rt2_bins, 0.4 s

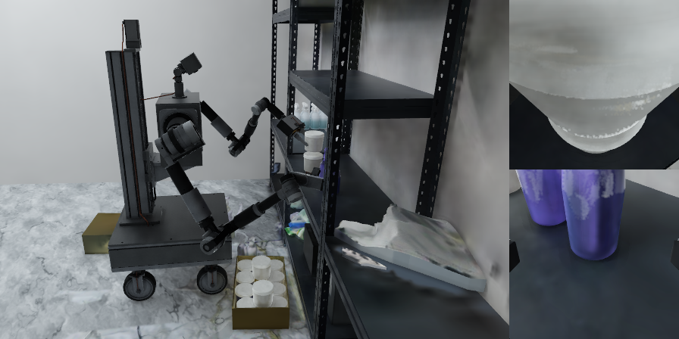R 566 -374 658, 67 66 -34, 71 -71 1, 82. L 606 -9 725, 66 -45 -60, -56 -83 0, 80. Camera 91 -1766 1241, 13 93 -34, 99 -14 0

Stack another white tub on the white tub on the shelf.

0 128 128 128 128 128 128 0 128 129 124 128 128 128 77
